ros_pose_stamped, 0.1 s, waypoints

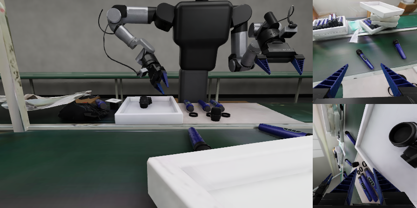R 235 -211 117, 70 35 -62, -50 -39 -78, 51. L 438 228 219, 79 -10 -60, -12 -99 1, 103. Camera 1073 -229 262, -97 -3 -26, -3 100 0
right_pose: {position: {x: 0.2347, y: -0.2113, z: 0.1170}, orientation: {x: -0.794, y: 0.426, z: -0.252, w: 0.353}}
right_gripper: {position: 0.0512}
left_pose: {position: {x: 0.4381, y: 0.2281, z: 0.2193}, orientation: {x: 0.893, y: -0.050, z: 0.447, w: 0.031}}
left_gripper: {position: 0.1034}

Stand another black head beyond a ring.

right_pose: {position: {x: 0.2166, y: -0.2396, z: 0.1153}, orientation: {x: -0.769, y: 0.494, z: -0.220, w: 0.340}}
right_gripper: {position: 0.0514}
